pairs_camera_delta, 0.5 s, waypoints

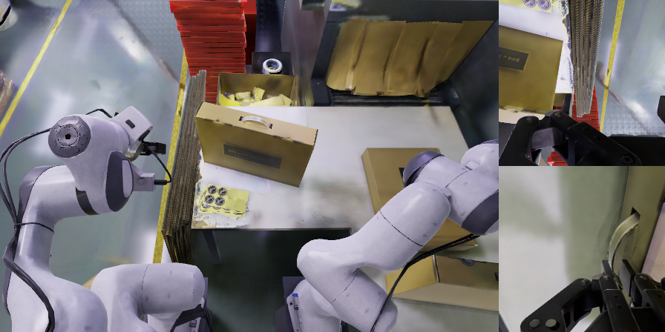R 823 108 1157, -15 22 96, -99 -5 -14, 16. L -292 -44 817, -1 1 100, -100 -2 -1, 87. Camera 1100, 2 -50 -87

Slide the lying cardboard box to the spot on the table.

R: position x=-12 y=+1 z=+7 rotation rx=+0.4 ry=+1.0 rz=-0.2
